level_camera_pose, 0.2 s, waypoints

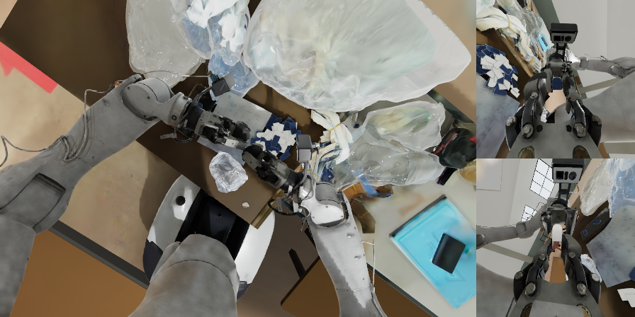R 18 546 -36, -83 -9 55, 20 87 45, 17. L 10 537 -6, 91 1 -42, -18 -90 -40, 29. Camera 728, 0 100 -9, 100 0 0
R505637241417491555520587545017 L503634248591501458482410460029

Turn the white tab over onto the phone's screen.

R505637241417491555520587545014 L503634248591500458482410460024
